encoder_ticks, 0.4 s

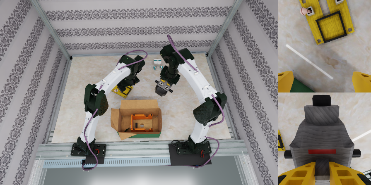R joints 24 104 112 -89 -1 61, 323 -152 234, 14 8 -99, -58 -80 -15, 15. L joints -35 126 123 -87 -11 -74, 355 76 143, 10 17 -98, 61 -79 -7, 71. Camera -151 2 956, 49 0 -87, -2 -100 -1
2325,3233,3324,1038,2039,2746,15,1654,3478,3444,1057,1925,1203,71

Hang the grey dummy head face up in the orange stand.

2434,3092,3348,1042,2050,2437,0,1689,3579,3438,1159,1883,997,77
